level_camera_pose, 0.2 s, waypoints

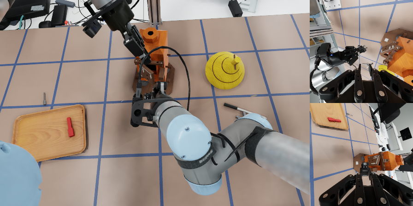R -37 584 294, -28 72 64, 15 -63 76, 22. L -52 478 371, 47 78 -42, -4 49 87, 29. Camera 798, -5 91 42, 100 5 0
R491646323472572564515437576022 L487620343547578458496549587029

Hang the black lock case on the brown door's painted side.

R490647325477571566529440575000 L487619348539584461483548586024
